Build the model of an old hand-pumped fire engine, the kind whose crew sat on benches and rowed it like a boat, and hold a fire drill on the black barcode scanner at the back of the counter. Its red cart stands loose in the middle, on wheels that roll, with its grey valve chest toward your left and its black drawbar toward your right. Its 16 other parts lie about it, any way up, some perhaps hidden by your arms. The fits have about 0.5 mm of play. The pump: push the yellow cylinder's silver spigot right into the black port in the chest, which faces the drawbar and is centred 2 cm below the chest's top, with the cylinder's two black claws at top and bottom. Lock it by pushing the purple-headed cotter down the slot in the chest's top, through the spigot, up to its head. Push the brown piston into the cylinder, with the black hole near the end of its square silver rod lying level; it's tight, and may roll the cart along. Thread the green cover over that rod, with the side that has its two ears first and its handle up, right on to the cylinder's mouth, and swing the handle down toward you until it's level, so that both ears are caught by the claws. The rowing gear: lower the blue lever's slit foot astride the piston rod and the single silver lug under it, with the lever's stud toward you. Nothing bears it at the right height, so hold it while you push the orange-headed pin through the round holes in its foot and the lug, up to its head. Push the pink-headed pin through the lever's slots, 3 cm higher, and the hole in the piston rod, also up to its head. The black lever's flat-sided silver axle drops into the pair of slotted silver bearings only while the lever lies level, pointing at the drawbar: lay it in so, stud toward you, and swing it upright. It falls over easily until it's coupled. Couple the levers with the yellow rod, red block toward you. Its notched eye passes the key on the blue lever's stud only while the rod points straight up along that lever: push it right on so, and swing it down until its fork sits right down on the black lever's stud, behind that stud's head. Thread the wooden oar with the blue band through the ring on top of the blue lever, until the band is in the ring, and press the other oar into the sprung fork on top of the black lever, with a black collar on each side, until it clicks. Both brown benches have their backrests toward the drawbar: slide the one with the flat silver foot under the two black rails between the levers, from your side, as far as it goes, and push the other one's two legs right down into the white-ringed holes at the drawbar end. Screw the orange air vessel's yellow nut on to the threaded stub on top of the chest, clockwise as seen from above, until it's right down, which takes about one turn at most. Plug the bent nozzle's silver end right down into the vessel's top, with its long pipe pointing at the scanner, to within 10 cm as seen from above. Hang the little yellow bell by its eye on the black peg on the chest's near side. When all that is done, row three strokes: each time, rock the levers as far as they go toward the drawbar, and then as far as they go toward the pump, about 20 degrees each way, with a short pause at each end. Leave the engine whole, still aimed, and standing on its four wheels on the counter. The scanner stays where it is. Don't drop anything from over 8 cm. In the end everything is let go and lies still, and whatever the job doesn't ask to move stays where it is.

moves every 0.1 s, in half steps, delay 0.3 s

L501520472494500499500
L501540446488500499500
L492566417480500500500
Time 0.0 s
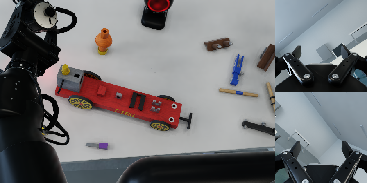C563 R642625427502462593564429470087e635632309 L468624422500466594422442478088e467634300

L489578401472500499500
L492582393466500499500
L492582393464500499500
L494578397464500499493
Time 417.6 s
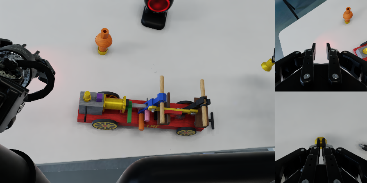C563 R634688372492591540599510498006e660603294 L467655341500573568410470532027e467551271

R410470479503464512494e489474513 L596510507492548483510
R407464485507462513494 L598512507494546481507
R403466483507462515494 L602516506494544481500
R406472477505464515494 L602516506496544482500
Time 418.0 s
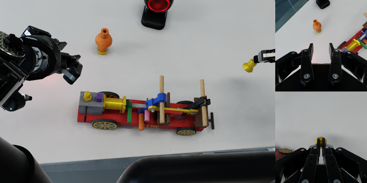C563 R615683367473590535595519523006e659600295 L488655343533576557425484564038e466553274

R406472477506464517494e482482520 L602516506498540484500
R404470477508464517494e478478522 L602518506498534484500
R409468481509468513494 L590520505499526486500
R412470480509470513494 L578522503499520490500
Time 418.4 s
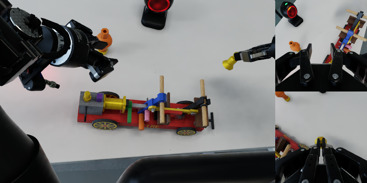C563 R594675363454584528581528551006e657598297 L512657345561570537452496588045e467561286

R416474478509472513494 L558528506498510496500
R414474478509474513494 L545532508e507534529
R406472475511474513494e469490529 L522522504e494524516
R398470472511474515494e463488533 L506508501
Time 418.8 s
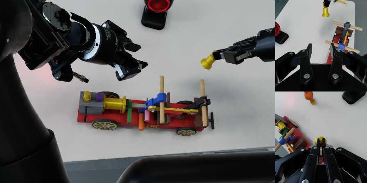C563 R577669359440577521565531569006e653596301 L529660346573564525468499595045e471568296

R402468475509476513494 L498502502
R408472475507480511494
R424478479507484509494
R435482482505488507494
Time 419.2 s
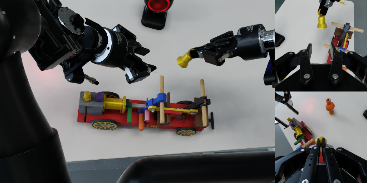C563 R560664355431570517551531580006e648595306 L534663347573564524469500595045e471571299

R465490489502494502494 Le486506499
R486496495 Le486506499
hold
hold
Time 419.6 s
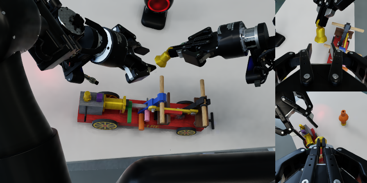C563 R544658351425565512540530587006e642595311 L534663347573564524469500595045e471572298

hold
hold
hold
hold
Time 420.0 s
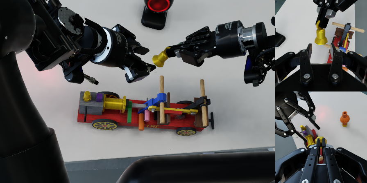C563 R543658351424564512539530587006e642595311 L533663347573564525468500595045e470572298

hold
hold
L512508505
L525518508498496500500
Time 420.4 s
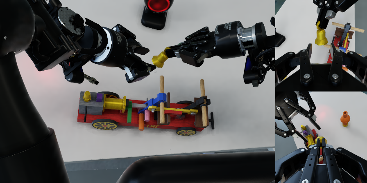C563 R543658351424565511539530587006e641595311 L534663347573564524468500595045e470572298

L529524507
L526524502
L520518504
L516514504
L508508503500500500460
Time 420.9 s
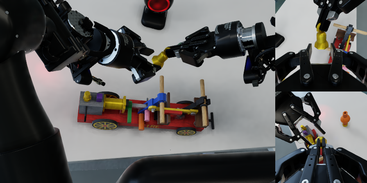C563 R543658351424565511539530587006e641595311 L537666349573564525467500594045e472574300

L504502500500500500460
L502500500500500500467
L502500500500500500467
L502500500500500500467
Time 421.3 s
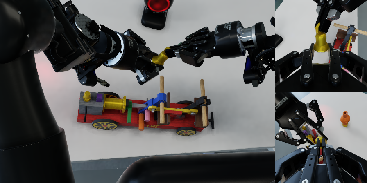C563 R543658351424565511539530587006e641595311 L540669349572564525467501594034e474576302

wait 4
R500500500500500500514
R500500500500500500512
R500500500500500500509
hold
hold
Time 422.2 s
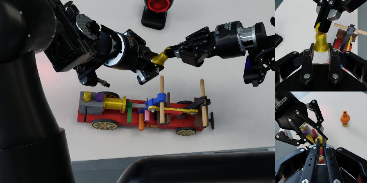C563 R543658351425565511539530587011e642595311 L540669349572564525466501594034e474576303

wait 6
R520484498
R541468496
R571474515512504497500 L476486478500496500490
R589486533525508492500 L450474455502494500490
R600502542534512485500 L426474435502488500490
